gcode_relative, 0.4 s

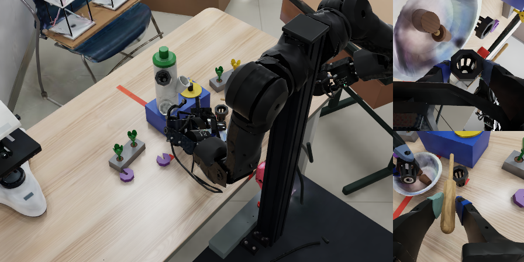R 202 -140 95, 72 46 -52, 46 -88 -15, 16. L 235 -13 72, 7 -79 -61, 50 -50 70, 40. Camera -372 735 1126, 45 -50 -74, -74 -67 0

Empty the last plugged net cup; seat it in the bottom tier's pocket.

T1 G91 G1 X43.7 Y-16.2 Z-14.1 A-4.0 B-1.9 C-10.9 S0.0
T2 G91 G1 X0.0 Y0.0 Z0.0 A0.0 B0.0 C0.0 S0.0
